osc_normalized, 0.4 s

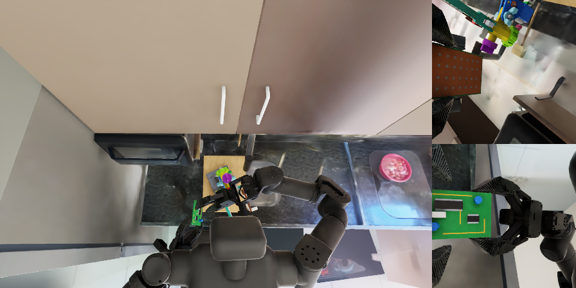R 198 126 305, -33 84 -44, 3 47 88, 86. L 171 128 304, 86 -48 16, 10 48 87, 71. Camera 77 58 1347, 39 -1 -92, 0 -100 1

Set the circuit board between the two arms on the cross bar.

[-0.015, 0.035, -0.013, 0.000, 0.000, 0.000, 0.04, 0.000, -0.002, 0.002, 0.000, 0.000, 0.000, 0.36]
